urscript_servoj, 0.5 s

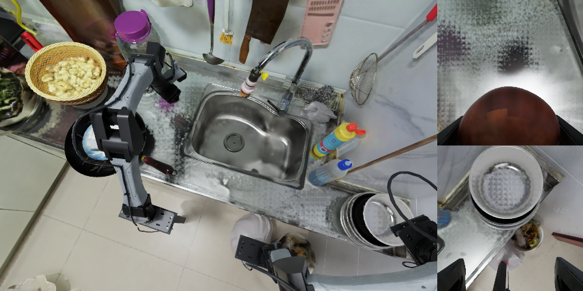R joints -61 80 105 -89 -5 -12, 146 -465 319, 29 -35 -89, -75 -67 2, 68. L joints 11 124 111 -63 6 35, 472 306 106, 26 -5 -96, -41 -91 -7, 63. Camera 48 -38 819, 35 11 -93, 30 -95 0
servoj([-1.0727, 1.3963, 1.8397, -1.5573, -0.0898, -0.2124]) # right
rq_move(79) # right
servoj([0.1929, 2.1571, 1.9366, -1.1004, 0.0983, 0.6166]) # left
rq_move(91) # left

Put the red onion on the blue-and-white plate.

rq_move(76) # right
servoj([0.5248, 1.7581, 1.4992, -1.0742, 0.0779, 0.5664]) # left
rq_move(103) # left
